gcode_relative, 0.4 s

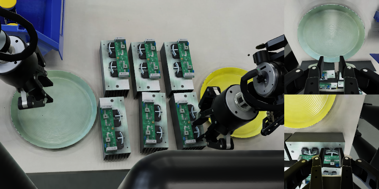R 253 -83 71, -1 18 -98, -100 -9 0, 34. L 324 247 106, 0 -37 -93, 100 1 0, 34. Camera -4 201 850, 39 -18 -90, -6 -98 17

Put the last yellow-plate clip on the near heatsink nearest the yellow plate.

T1 G91 G1 X0.0 Y0.3 Z0.8 A0.0 B0.0 C0.0 S33.0
T2 G91 G1 X0.0 Y0.0 Z0.0 A0.0 B0.0 C0.0 S33.1
